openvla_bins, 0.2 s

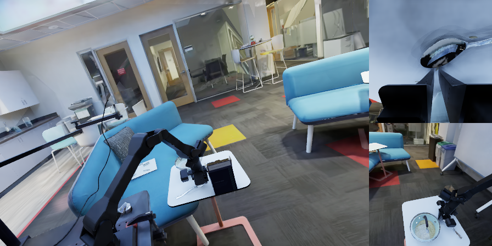R 89 297 963, 26 68 69, -96 27 9, 7. Camera 623, -29 -90 -33

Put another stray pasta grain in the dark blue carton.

128 128 128 128 128 128 0
